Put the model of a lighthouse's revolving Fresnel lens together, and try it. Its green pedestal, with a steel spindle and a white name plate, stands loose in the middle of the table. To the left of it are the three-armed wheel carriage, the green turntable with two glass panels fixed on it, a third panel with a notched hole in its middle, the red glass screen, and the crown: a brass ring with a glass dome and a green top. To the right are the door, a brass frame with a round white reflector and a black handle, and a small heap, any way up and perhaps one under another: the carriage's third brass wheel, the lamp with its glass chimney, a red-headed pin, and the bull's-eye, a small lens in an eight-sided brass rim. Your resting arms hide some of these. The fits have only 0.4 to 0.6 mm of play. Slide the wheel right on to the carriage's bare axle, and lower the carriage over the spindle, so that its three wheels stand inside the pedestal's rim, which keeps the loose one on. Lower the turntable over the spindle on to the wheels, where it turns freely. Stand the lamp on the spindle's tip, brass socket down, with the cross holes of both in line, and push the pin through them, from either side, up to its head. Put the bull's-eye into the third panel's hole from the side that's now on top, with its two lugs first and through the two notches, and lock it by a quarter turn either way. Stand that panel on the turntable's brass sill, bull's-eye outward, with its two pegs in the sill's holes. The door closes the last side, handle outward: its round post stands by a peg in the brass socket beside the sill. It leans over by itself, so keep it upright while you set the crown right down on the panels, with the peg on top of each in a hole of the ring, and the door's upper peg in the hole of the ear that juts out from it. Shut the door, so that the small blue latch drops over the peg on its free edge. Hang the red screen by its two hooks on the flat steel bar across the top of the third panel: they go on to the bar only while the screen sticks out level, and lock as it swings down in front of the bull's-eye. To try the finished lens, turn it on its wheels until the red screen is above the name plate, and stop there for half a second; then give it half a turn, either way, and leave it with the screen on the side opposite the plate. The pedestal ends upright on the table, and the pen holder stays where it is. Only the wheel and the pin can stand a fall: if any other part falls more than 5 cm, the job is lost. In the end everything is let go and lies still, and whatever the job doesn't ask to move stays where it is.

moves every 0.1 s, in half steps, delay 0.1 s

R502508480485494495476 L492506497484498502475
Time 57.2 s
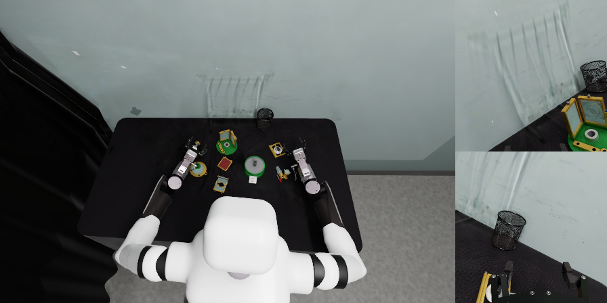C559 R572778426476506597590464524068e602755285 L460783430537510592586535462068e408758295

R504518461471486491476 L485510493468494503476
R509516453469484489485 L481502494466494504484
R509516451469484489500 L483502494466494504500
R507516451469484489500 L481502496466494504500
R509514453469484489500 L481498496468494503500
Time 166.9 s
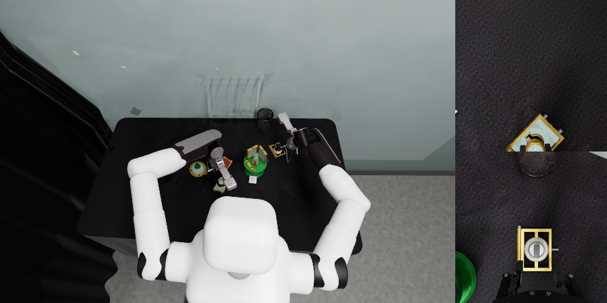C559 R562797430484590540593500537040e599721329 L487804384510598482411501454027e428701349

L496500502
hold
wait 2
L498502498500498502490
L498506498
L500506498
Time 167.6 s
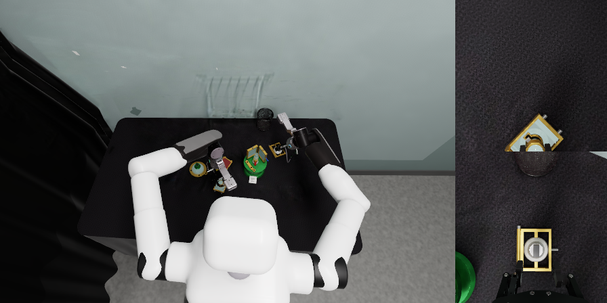C559 R562797430484590540593500537040e599721330 L487804384509598482411500454027e429700349

L500506498
L500506498e512490503
L500506500e512488503
L496502502
L498502502
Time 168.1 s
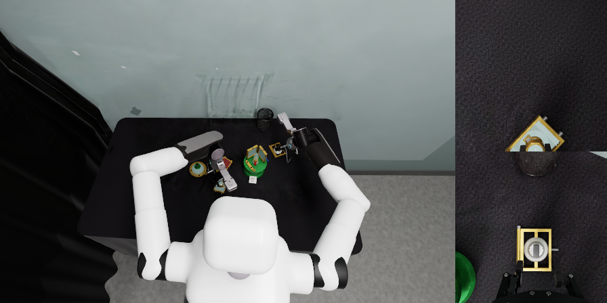C559 R562797430484590540593500537040e599721330 L487805383509598482411500454027e431699349

L498504502
L498506502
L498506500
L500506498
L500506500
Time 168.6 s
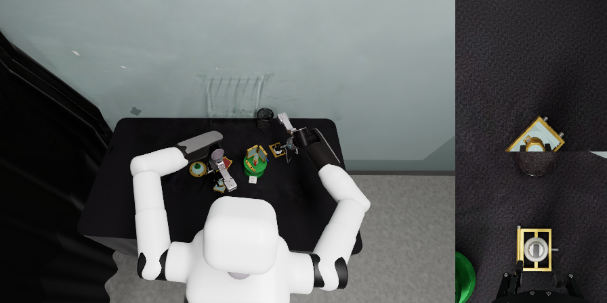C559 R562797430484590540593500537040e599721330 L487806384509598482411500454027e431699349

L500508500
L498506500
L498504500
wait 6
L500502498500484502507
L500502500502468502500
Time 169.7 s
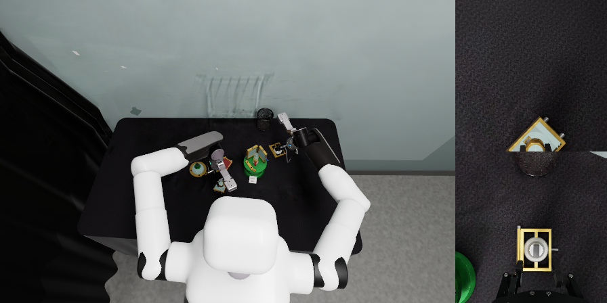C559 R562797430484590540593500537040e599721330 L487807384509598482412500452027e431700349

L498500498502464502500
L496498498502464502500
L496498498500464500500
L496498500500464500500
L498502500500464500500
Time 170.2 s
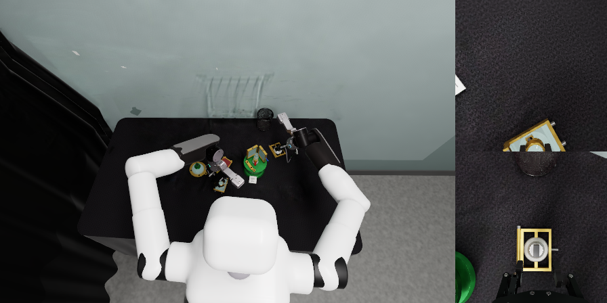C559 R562797430484590540593500537040e599721330 L487807384513598488435499424027e426699348

L502506498500464498500
L502506496500464498500
L497504494500464500500
L497500494498464500500
L497500494498464500500
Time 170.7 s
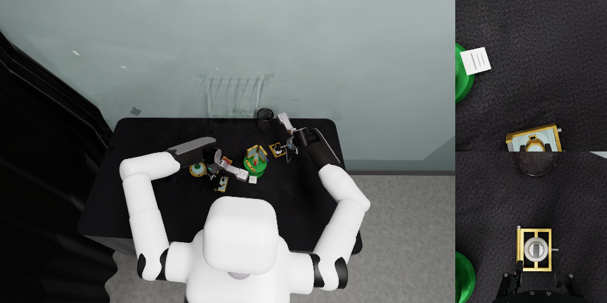C559 R562797430484590540593500537040e599721330 L487807385517598493461500408027e422700347

L498502496500464500500
L500502496500464498500
L498504496498462498500
L498504496498462500500
L498504496500464500500
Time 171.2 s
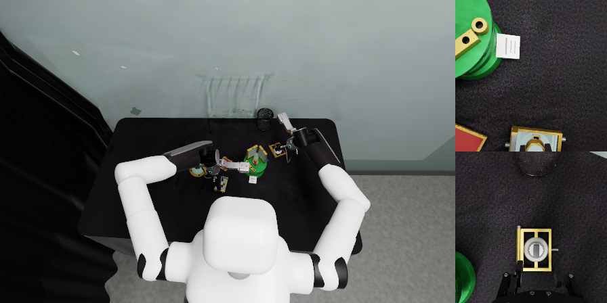C559 R562797430484590540593500537040e599721330 L487807385519598499494500400027e417703345

L497504494500464500500e478536486
L497504494498464500500e480538484
L499504494498464498500
L499506494498464498500
L497506494498464500500
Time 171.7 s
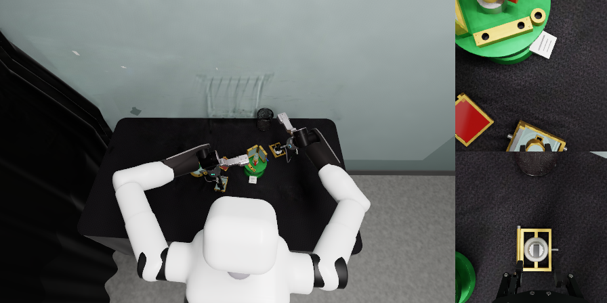C559 R562797430484590540593500537040e599721330 L487807385518598506527501404027e413711341

L497504494498464500500
L497504494500464498500e490532485
L497504494500478498500e495512492
L497506494
L497504494
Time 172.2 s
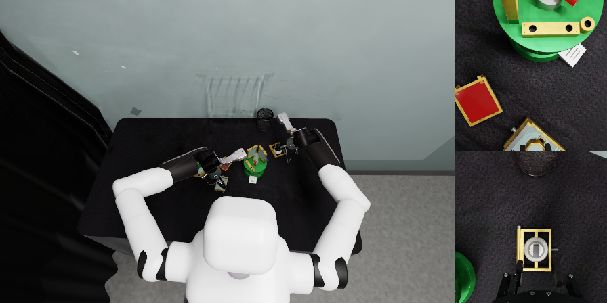C559 R562797430484590540593500537040e599721330 L487807385517598511552501414027e411718339

L497504494
L500500500
hold
hold
hold
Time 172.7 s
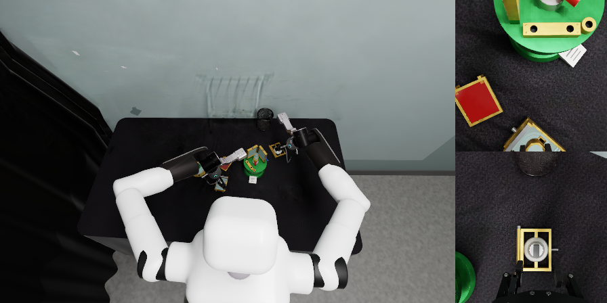C559 R562797430484590540593500537040e599721330 L487807385517598510552500414027e411718339

hold
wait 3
L500500500502500500514
L500500500502500500509
L500500498500500498505
hold
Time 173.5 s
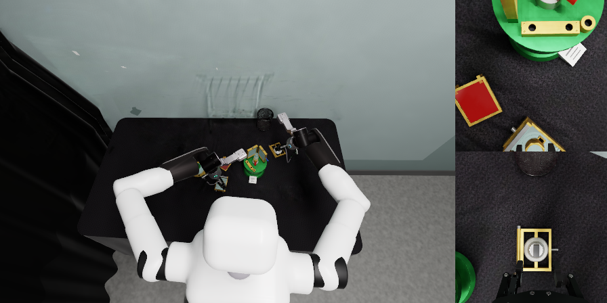C559 R562797430484590540593500537040e599721330 L487807385516598510551501414037e411718339

hold
hold
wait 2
L498478498
L494456497500496500500
L496456502502486500500
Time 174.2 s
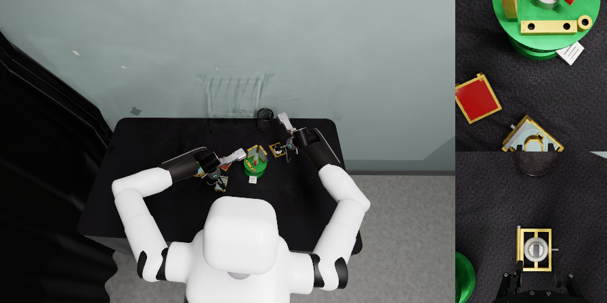C559 R562797430484590540593500537040e599721330 L486805384517598510552500415036e410718338

L498470502502480500500e494486501
L502488498498472500500e501484506
L497492508500466502500
L505494506500466500500
L506496503500466500500
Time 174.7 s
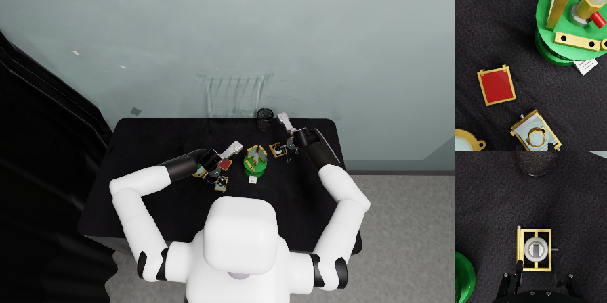C559 R562797430484590540593500537040e599721330 L486799385513598514572501430036e409716338

L508496501500466500500e513478513
L506496501498466500500e514478515
L503494506500466502500
L503496506500466502500
L504498504500466500500
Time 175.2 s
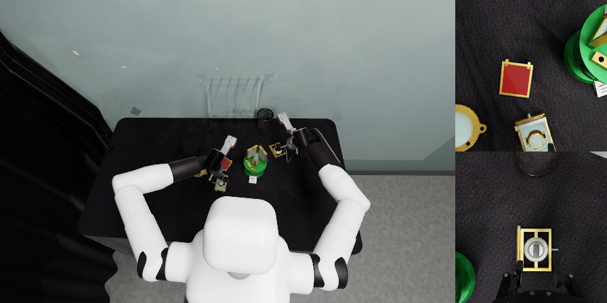C559 R562797430484590540593500537040e599721330 L486798386507598517592500461036e412714340

L507498505500466500500
L506506503498476500500
L506512501498488500500
L502516502500490500500
L504514502500490498500
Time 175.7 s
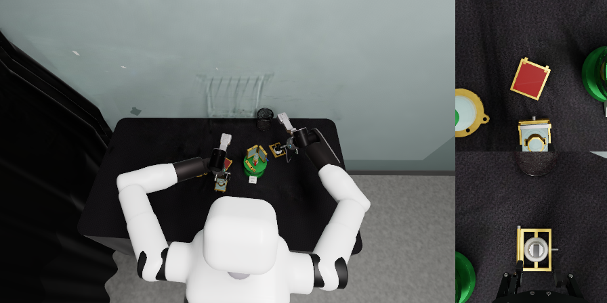C559 R562797430484590540593500537040e599721330 L487799387503598518598501479036e415715341

L504508500
hold
hold
hold
hold
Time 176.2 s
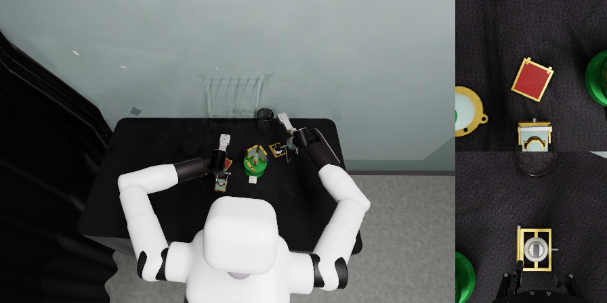C559 R562797430484590540593500537040e599721330 L487800388503598518598500482036e415716341

hold
hold
R497518508500500500484 L500500500500500500532
R493536515500500500484 L500500500500500500532
R495528509500500500490 L500500500500500500521
R496522504 L500516504500500500505
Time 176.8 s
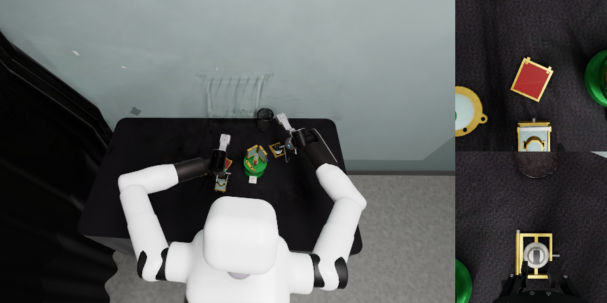C559 R561801432484590540593500537026e596722331 L487800387503598518598500482065e415716342

R499520506 L501528506
R496522504 L500532502
R498518504 L500526502
R500514502 L500518500
R500512500e495492507 L498516500
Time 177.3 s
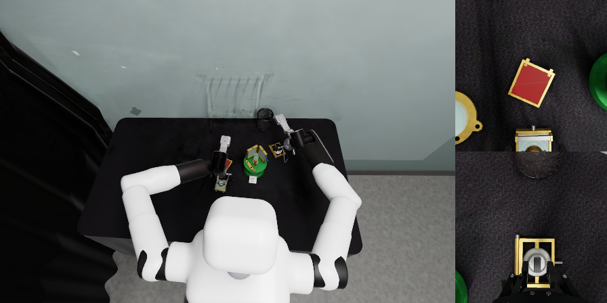C559 R561805433484590540593500537025e593723333 L488805389504598518598500482067e417719342

R500512500e495492507 L498516500
R502508504 L498516502
R499506506 L498516502e506520495
R498508504 L498516500e506522495
R500504502 L500510498
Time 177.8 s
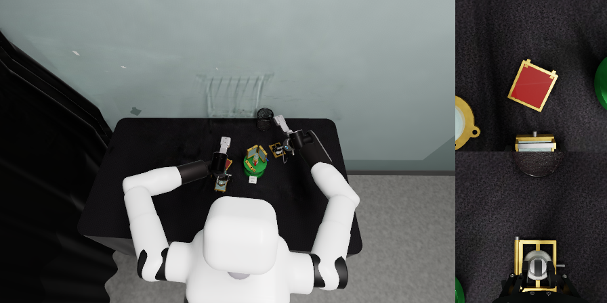C559 R560807434484590540593500537025e591722334 L488809390503598518598500482067e418721341

hold
hold
hold
R500502500500500500476 L500500500500500502460
R500502500500500500476 L500500500500500502460
